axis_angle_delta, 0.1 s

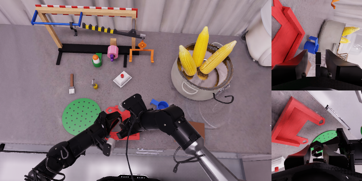R 284 27 138, 10 56 -82, -64 67 38, 26. L 311 67 119, 66 -65 -39, 38 -16 91, 32. Camera 139 0 772, 40 -1 -91, 3 -100 2

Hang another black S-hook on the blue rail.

right position: 0.0 0.0 0.0; gripper: 0.0
left position: 0.0 -0.6 0.3; rotation: -0.62 -0.37 -0.69 1.5; gripper: 3.3
